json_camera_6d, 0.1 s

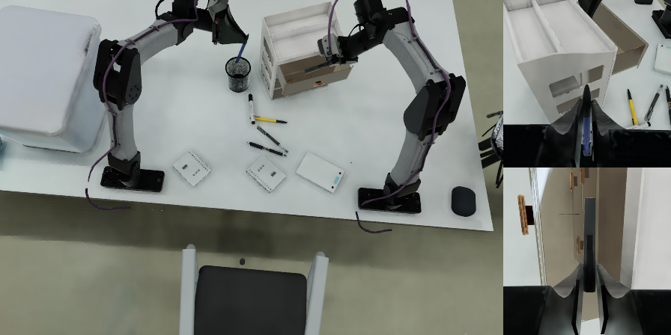R 249 -334 1020, -63 18 76, -27 -96 0, 13. L -25 -398 987, 98 20 4, -18 92 -36, 8. Camera 1036, 2 -35 -94
{"right": {"position": [0.249, -0.334, 1.020], "rotation": [-0.726, 0.207, -0.655, -0.272, -0.962, -0.003], "gripper": 0.013}, "left": {"position": [-0.025, -0.398, 0.987], "rotation": [0.106, -0.341, -0.934, -0.179, 0.917, -0.356], "gripper": 0.008}}

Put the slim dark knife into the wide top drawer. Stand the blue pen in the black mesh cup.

{"right": {"position": [0.250, -0.331, 1.019], "rotation": [-0.730, 0.196, -0.654, -0.275, -0.961, 0.019], "gripper": 0.028}, "left": {"position": [-0.024, -0.394, 1.003], "rotation": [0.095, -0.326, -0.941, -0.179, 0.924, -0.338], "gripper": 0.000}}
